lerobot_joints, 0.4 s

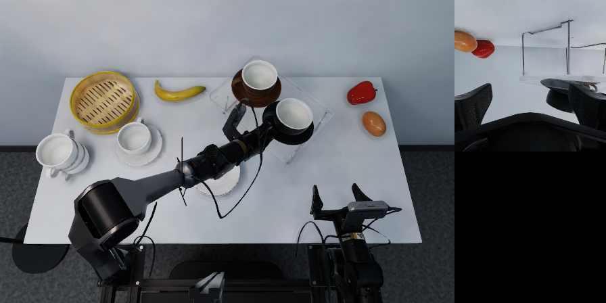R joints 1 1 3 2 19 -4, 180 -291 144, 95 2 -31, -4 100 -4, 100. L joints -52 105 -67 0 -9 -89, 332 -124 172, 55 -70 -45, -29 35 -89, 6. Camera -6 -1 881, 37 0 -93, 0 -100 0
{"right_j1.pos": 1.4, "right_j2.pos": 0.9, "right_j3.pos": 2.6, "right_j4.pos": 2.2, "right_j5.pos": 18.9, "right_j6.pos": -4.5, "right_grip.pos": 100, "left_j1.pos": -52.1, "left_j2.pos": 105.3, "left_j3.pos": -67.1, "left_j4.pos": -0.3, "left_j5.pos": -9.4, "left_j6.pos": -89.5, "left_grip.pos": 6}

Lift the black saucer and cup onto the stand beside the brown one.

{"right_j1.pos": 1.4, "right_j2.pos": 0.9, "right_j3.pos": 2.6, "right_j4.pos": 2.2, "right_j5.pos": 18.9, "right_j6.pos": -4.5, "right_grip.pos": 100, "left_j1.pos": -52.1, "left_j2.pos": 105.0, "left_j3.pos": -73.1, "left_j4.pos": -1.0, "left_j5.pos": 6.4, "left_j6.pos": -88.6, "left_grip.pos": 18}
